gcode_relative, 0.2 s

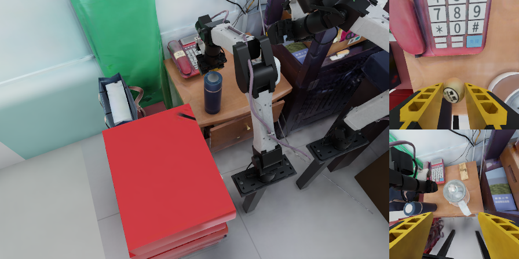R 313 -34 295, 63 14 -77, -4 -98 -21, 76. L 456 154 80, 20 -1 -98, -1 -100 1, 34. Camera -241 468 916, 48 -16 -86, -38 -92 -4

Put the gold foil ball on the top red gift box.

T1 G91 G1 X16.3 Y4.6 Z-1.4 A-0.5 B-0.1 C-0.1 S76.1
T2 G91 G1 X-7.1 Y11.3 Z23.9 A1.0 B-0.2 C-1.5 S31.8
